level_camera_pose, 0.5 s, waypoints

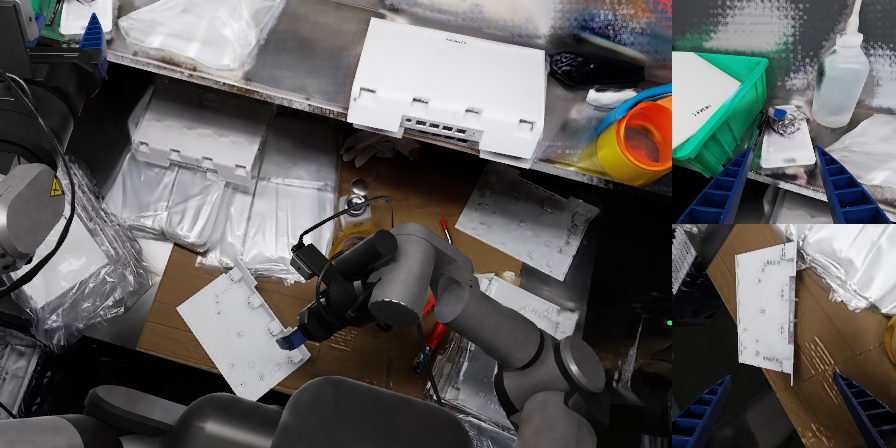R -51 942 90, -50 86 -12, 66 47 58, 102. L -335 607 428, -1 32 95, 100 0 1, 62. Camera 1062, 0 96 27, 100 0 0
R487735273450586488566547558102 L416652357499532595600500501062

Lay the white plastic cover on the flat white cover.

R493743263469592477573539557102
